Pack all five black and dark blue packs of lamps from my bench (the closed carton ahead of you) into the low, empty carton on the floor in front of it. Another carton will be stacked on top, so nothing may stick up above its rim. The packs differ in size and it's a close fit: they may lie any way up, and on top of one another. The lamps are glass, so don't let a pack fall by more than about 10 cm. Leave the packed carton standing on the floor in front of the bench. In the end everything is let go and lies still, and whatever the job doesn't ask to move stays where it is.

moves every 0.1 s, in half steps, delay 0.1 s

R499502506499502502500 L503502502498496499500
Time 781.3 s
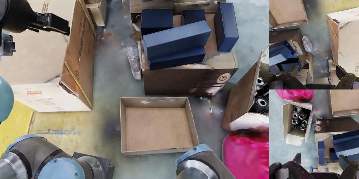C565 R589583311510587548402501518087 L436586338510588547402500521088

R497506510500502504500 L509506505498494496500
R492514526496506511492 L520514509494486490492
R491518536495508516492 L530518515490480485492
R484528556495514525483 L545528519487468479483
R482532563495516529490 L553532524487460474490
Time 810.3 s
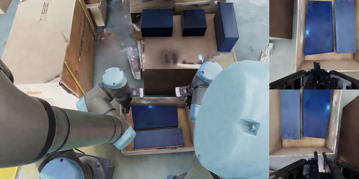C565 R547701324497600503493497600015 L473700324504600506500506400000

R542380575500464500529 L539374548523506497500
R542380575498464499517 L539374548524506495500
R543384578498464499528 L539376548524506495500
R545388579499462497516 L540380551525508496500
R549396583501460498524 L543388554526508494500
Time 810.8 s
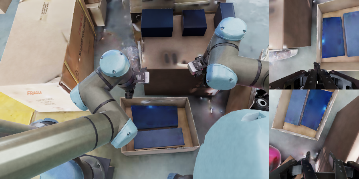C565 R556674341497600501465498594052 L481672335507597524496524403000

R550400586501456498512 L544396555529508494500
R553414593500454500519 L545408558529506494500
R554422595498454499509 L548414560529508494500
R556438599499452497513 L549428563530508492500
R556446599499452497506 L552438562530508492500
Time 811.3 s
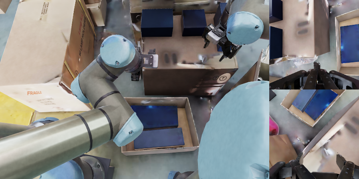C565 R568653361497600500435498576079 L491650348513589544492545411000

R558460600501450498508 L554456563532506493500
R559466603501450498500 L553462565533508491500
R560478604501448498500 L553476565533508491500
R560484604499448497500 L552482567531508490500
R560492604499450497500 L552492567529506489500
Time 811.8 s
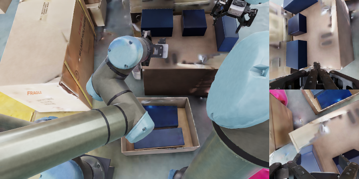C565 R581645385499600500410499544087 L503641363522574564491567426000

R559496603499450497500 L553492565530506487500
R550510586500458500500 L543506554527504490500
R541522572500464500500 L534518545523504492500
R524530542500480500500 L522528526512504495500
R514530524501488498500 L510530515506502497500
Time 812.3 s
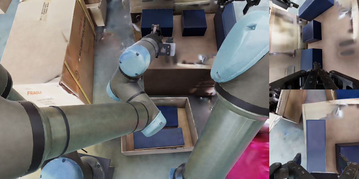C565 R592646405499600500401499512087 L512642376530557576494581441000

R504520505 L502518504
R502512501 L502508501
hold
hold
hold
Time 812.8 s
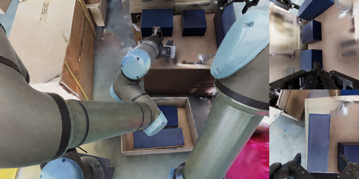C565 R593650406500600500400500509087 L513645377531556577494582443000

hold
R500508500
R500516500
R500536500500502500500
R500550500
R501558498
R501556498
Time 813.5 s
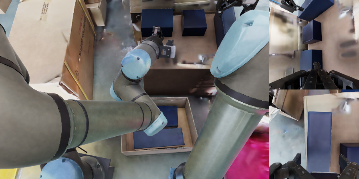C565 R593656406500600500400500510087 L513645377531556577495582443000

R500544500
R502532501
R500516500499500502460
R500508500499500502460
R500502500500500500460
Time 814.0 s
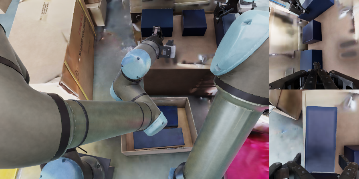C565 R593664406500600500400500510079 L513645377531556577495582443000

R502500501500500500460
R500500500500500500460
R500500500500500500460
R500500500500500500460
hold
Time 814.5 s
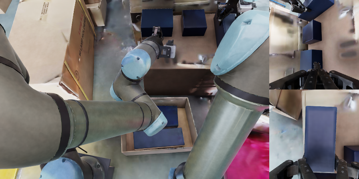C565 R593664406500600500400500510058 L513645377531556577495582443000

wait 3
R500492500
R500484500
R500466500
R502448501
R502450501
R502462501
R499480502
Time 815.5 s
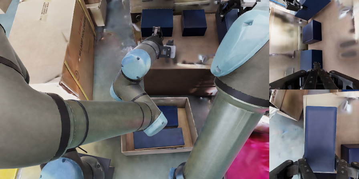C565 R593657406500600500400500510058 L513645377531556577495582443000

R501488503
R500494500
R500494500
R500496500
R501496503
R501496503
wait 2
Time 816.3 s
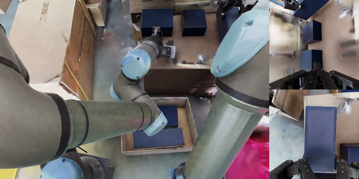C565 R593655406500600500400500510058 L513645377531556577495582443000

hold
R496500495500506500490
R493500492500510500490
R484500479500524500490
R478500474500534500490
R468500459500552500490
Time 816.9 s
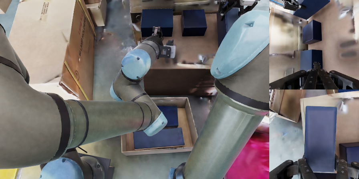C565 R592655404500600500402500519058 L513645377531556577495582443000

R464500454500560500490
R456502447500566500490
R456502452500566500490
R453502452500566500490
R452502456500568500490
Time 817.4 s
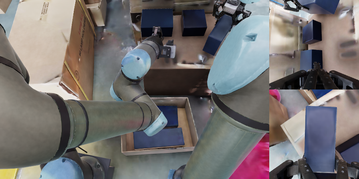C565 R583655394500600500422500562058 L513645377531556577495582443000

R449502457500568500490
R448504458500568500490
R446504462500566500490
R442504464500566500490
R443504467500564500490
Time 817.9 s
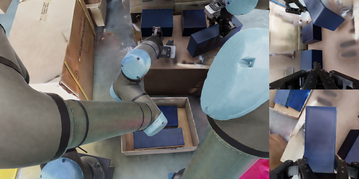C565 R571655384500600500465500594058 L513645377531556577495582443000

R445506468500564500490
R454510476500552500490
R463514481500542500490
R478526490500524500490
R488538493500514500490
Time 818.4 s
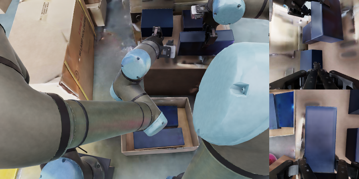C565 R561657378500600500506500600058 L513645377531556577495582443000

R497536498
R497532498
R498518499
R498512499
R499506497
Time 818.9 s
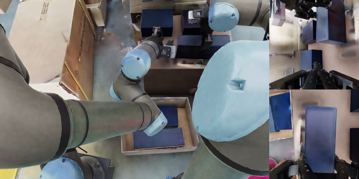C565 R560663378500600501510499600058 L513645377531556577495582443000

R501506498
R501506498
R501506498
R501506498
R501506498
R501506498
R501506498
R501506498
R501506498
R501506498
R501506498497500501526
R501506498497500501526
R499506497497500501526
R499506497500500500521
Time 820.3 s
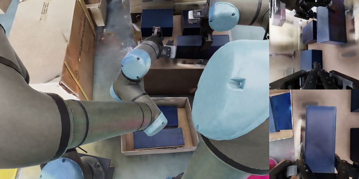C565 R560663378500600500510500600068 L513645377531556577495582443000

R498504499500500500509
hold
hold
hold
hold
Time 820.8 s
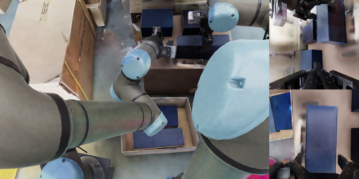C565 R560663378500600500510500600084 L513645377531556577495582443000

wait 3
R500488500
R500476500
R503446499
R504426500503500499500
R517424498513498501483 L506500501
R531440495525496501483 L512500503
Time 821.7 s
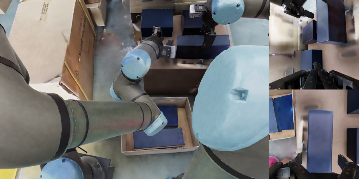C565 R560654378500600501510499600083 L514645377531556577495582443000

R554450490541494501460 L523502504
R568450486552494502471 L528504504
R582456482563494504460 L534502506
R584464482566494506469 L536500505
R587478481566496506469 L538500506500502500500
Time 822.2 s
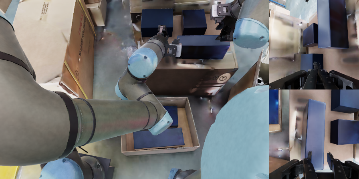C565 R574643375497593537506464593033 L519644378531556577495582443000

R585486480565496507482 L536500505
R573498482554498506483 L529504505
R559504486545498505494 L526508503
R535516492526500503494 L514518504
R519524495515500502500 L508524502
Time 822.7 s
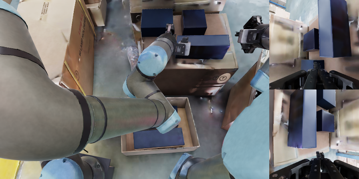C565 R590642372492568572507428569003 L526645379532556577494582443000

R505516499 L502520501
R504508498 L500512500
L500504500
hold
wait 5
R499500502499498497498 L498506499499500497500
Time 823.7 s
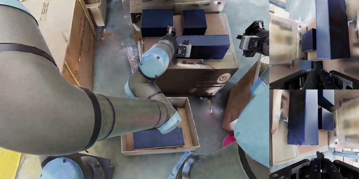C565 R592644371492565575507425566002 L527647379532556577494582443000

R500502504498498496498 L498512499499500495500
R500524504 L500534500
R501546503 L499552502
R500566500 L499566502
R498568499 L497566501
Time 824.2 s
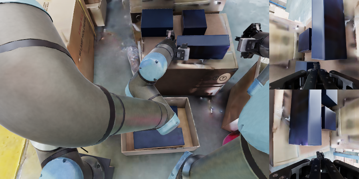C565 R592649372493566575505425566002 L527654379533555576496582443000

R498570499 L497566501
R500570500 L497568501
R496554500 L503550499
R488538500 L509534501
R483516502 L514512499
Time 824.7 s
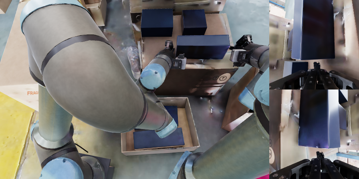C565 R592663372493566575505425566002 L527668379533556576496582442000

R481510501 L519504499
R486502501 L515498497
R488502500 L511498497
R493498500 L508492498
R490492501 L509488496
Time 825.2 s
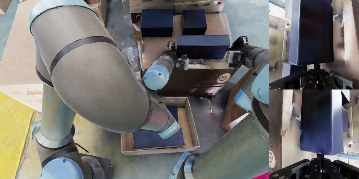C565 R589664372493566575505426567002 L530669378532555577496582443000

R490478501 L509472496
R490466501 L509460496
R492458502 L511452497
R492460502 L511452497
R492470502 L511462497
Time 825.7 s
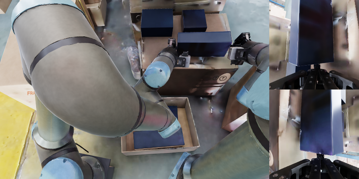C565 R589658372494566575505426567002 L530663378532556577496582442000

R490478501 L509470496
R490490501 L509484496
R490496501 L509488496
R492502502 L511494497
R492502502 L511494497
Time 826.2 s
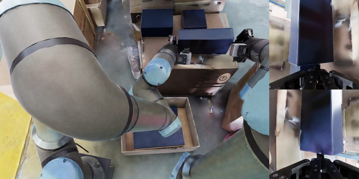C565 R589654372494566575505426567002 L530660378532556577496582442000

R490502501 L511494497
R490502501 L509494496
R490502501 L509494496
R490502501 L509494496
R490502501 L509494496
R490502501 L509494496
R490502501 L509494496
R490502501 L509494496
R491502499 L509494496
R487502495497498501498 L506494490497502498500
R483500490493498500498 L503492483494502499500
R476500474485498503498 L494492466484500500500
R468500463476496505498 L486490453477500500500
R456498445466496506498 L474488429465500501500
R448498433460494505498 L467486417461500500500
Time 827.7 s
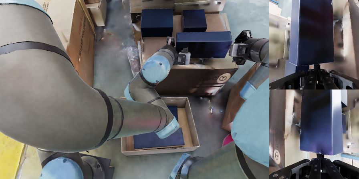C565 R586654367492574567506434574002 L526659372530565570495575434000

R443496423455494506498 L459486407453498501500
R442498420452494507498 L458486404452498503500
R440502419450496506498 L456488403451498502500
R440506419451496504498 L456492403452496500500
R440514419451496504498 L455500405452496500500
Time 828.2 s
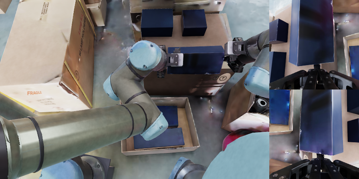C565 R575654349488593536505465593002 L515658351526587543495545411000

R438520418451494504498 L455506405452496500500
R441530418453496505498 L456516408454498499500
R441536418454496504498 L456522408455496497500
R443548419456496505498 L457532411457496498500
R442552420457494503498 L456538412457496498500
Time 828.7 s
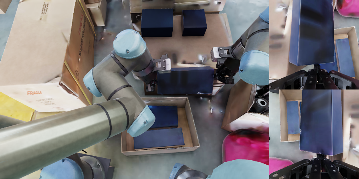C565 R564660331485599499503501600002 L504663330523597509498510400000

R444562421459496504498 L459548414460496498500
R444566421460496502498 L458554416460498498500
R447576423460498502498 L460564417462498499500
R447580423461496503498 L461568420464498498500
R449584424462498501498 L463572421464496498500
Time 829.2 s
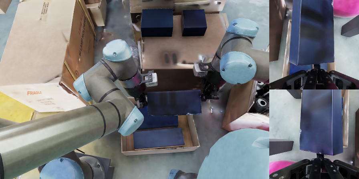C565 R552674314485594468500532595002 L493676310523595478501478403000

R450584423462496501498 L462572422465496496500
R450584423462496501498 L462574425465496496500
R450584423462496501498 L461574424467496497500
R454588432468498500498 L466580434469496498500
R459590442472498500498 L473584443473498498500
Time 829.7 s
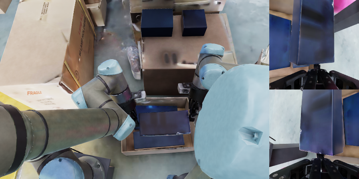C565 R542693297486581443497558582002 L483694292524585454503452412000

R474586462481498501498 L486582464483498497500
R483580474487500502498 L493574480490498497500
R491558488 L503552495
R491540492 L503534499
R495516497 L506512501
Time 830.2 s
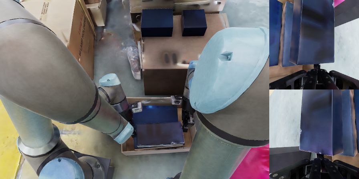C565 R538710291486574434497566575002 L479711285525580445504442418000

R495508497 L505504503
R495500497 L507498504
R495500497 L507498504
R495500497 L507498504
R495500497 L507496504
R495500497 L507496504
R495500497 L507496504
R495500497 L507496504
R495500497 L507496504
R495500497 L507496504
R495500497 L507496504
R495500497 L507496504
R497508498 L510504503
R497516498 L511510504
R498534499 L511530504
R498548499499498502498 L513542505
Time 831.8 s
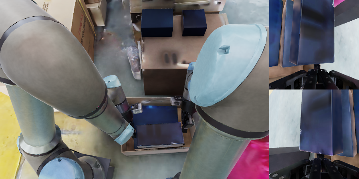C565 R538713291486574434497566575002 L479714285525580445505442419000

R498560499 L511554504
R497562498 L510556503
R498560496 L507558504
R498560496 L507558504
R498548496 L505546503
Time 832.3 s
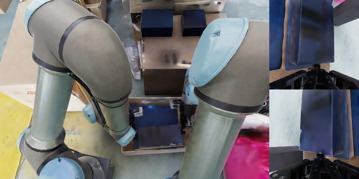C565 R539726291487574434496566575002 L479727285525580445505442419000

R497540498 L505536503
R497526498 L505524503
R498522499 L505520503
R497512498 L505510503
R498506499 L505504503
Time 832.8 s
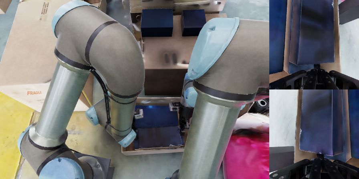C565 R539734291486573434496567574002 L479734285525580445504442418000

L507498504
L505498503
L505498503
L505498503
L505498503
L505498503
L505498503
L505498503
L505498503
L505498503
L505498503
R503502499 L496498502
R512502500 L488498500
R512488500 L486486501
R511474502 L488474500
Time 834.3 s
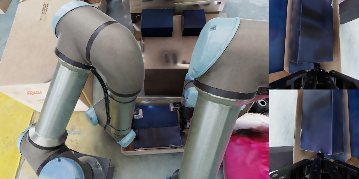C565 R540734291486573433496567574002 L478734285525580445504442418000

R503440499 L496440502
R503416499 L499414502
R505384512 L507382516
R507372525502500501498 L513370526502500501500
R516374556505500503498 L530372561505502503500
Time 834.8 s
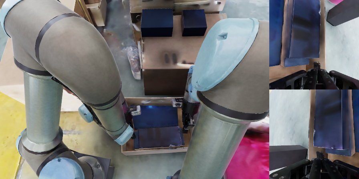C565 R541717292486573433496567574002 L477717286525579445504442419000

R522388577509502505498 L539384585507502504500
R531402603510502506498 L552398611508502502500
R532408608510502506498 L552404615508502502500
R534412614510500506498 L555408621508504502500
R533412611510500506498 L554408623508504502500
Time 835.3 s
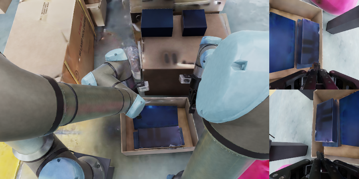C565 R546693311482577438494562579002 L487693306522583448504446416000

R534416614512502507498 L555410624510502503500
R535418615512502507498 L555414624510502503500
R535424619517502507498 L556422627511502504500
R535430619517502507498 L557428630513504505500
R534440621518504508498 L558436632515504506500
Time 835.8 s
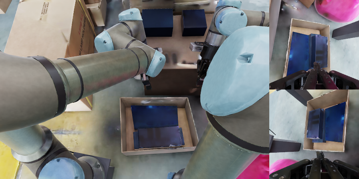C565 R554674338478582447492552585002 L500673334518587454504453412000

R535444624518504508498 L558440632515504506500
R535452624522506510498 L559450631518504506500
R537456625525506509498 L558454632519504507500
R536466622526508510498 L558462632520506505500
R535468624526508510498 L559466633520506505500
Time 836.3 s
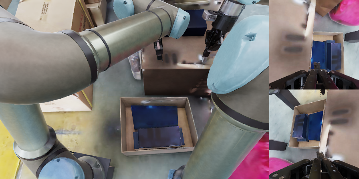C565 R562662366470588463492536593002 L513661364512593466503465406000

R536476627526508510498 L561474634522506506500
R537478628528508511498 L561478634524506507500
R537482628529510510498 L561480634525506505500
R537482628530512512498 L559480633525506505500
R537486625528512511498 L560482632525506505500
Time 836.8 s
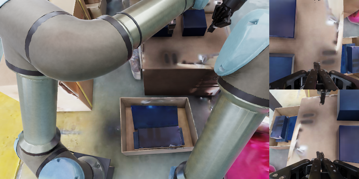C565 R570656395460591486497514599002 L527655395506598483499483401000

R536488622528512511498 L560484629525508505500
R530500605523510508498 L550498610521506503500
R524514587519508507498 L540512590517506503500
R515526550511506504498 L523526552508502502500
R508530526505504503498 L514526529504502500500
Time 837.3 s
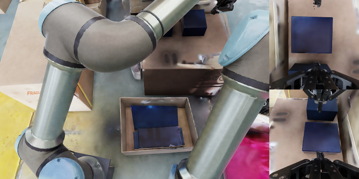C565 R577655419454588506504495600002 L538655420503600499495499400000

R503522506 L503518506
R501512503 L501506505
hold
hold
hold
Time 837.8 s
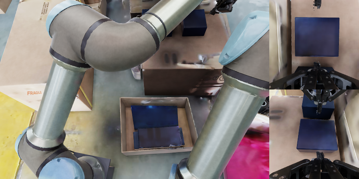C565 R578658421453588508505494600002 L539658422503600500495500400000

hold
R500514500 L498512499
R499526497500498500498 L499524495
R499548497 L499548495
R499562497 L499558497
R493556500 L507548500
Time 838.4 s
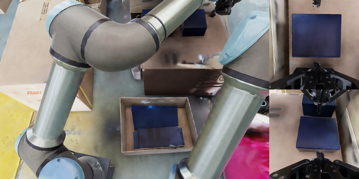C565 R578663420453588507505494600002 L539663422503600500495500400000

R488538500 L513536498
R481516501 L520514498
R479508500 L523504497
R481502501 L520498498
R486500501 L514498496
